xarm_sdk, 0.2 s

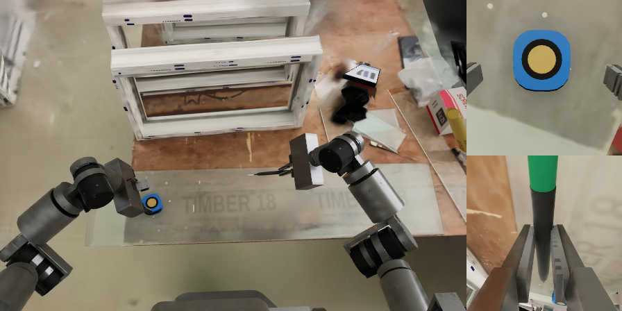R 521 -207 91, 15 47 -87, -98 -5 -20, 10. L 449 207 93, 10 -30 -95, -95 -32 0, 78. Camera -1 -23 1249, 45 -3 -89, -4 -100 1
right.set_servo_cartesian([520.7, -207.0, 90.7, -167.1, 27.2, -80.9])
right.set_gripper_position(105)
left.set_servo_cartesian([449.0, 207.1, 93.3, -179.9, -18.4, -71.4])
left.set_gripper_position(847)

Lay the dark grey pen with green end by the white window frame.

right.set_servo_cartesian([530.7, -201.2, 97.9, -165.4, 26.9, -81.2])
right.set_gripper_position(0)
left.set_servo_cartesian([448.3, 207.8, 91.3, -180.1, -17.9, -71.1])
left.set_gripper_position(850)
